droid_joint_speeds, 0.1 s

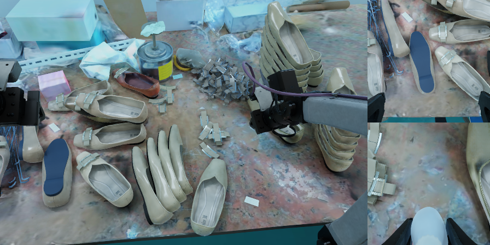R joints 10 94 56 -20 -3 -4, 389 -231 102, 51 14 -85, 26 -97 -1, 30. L joints 13 73 90 -79 5 12, 269 355 317, 48 2 -88, 0 -100 -2, 90. Camera -115 35 728, 64 -5 -77, -7 -100 0

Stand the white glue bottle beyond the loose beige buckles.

[0.13, 0.27, 0.34, -0.03, 0.05, 0.06, 0.72, 0.00, 0.00, 0.00, 0.00, 0.00, 0.00, 0.00]
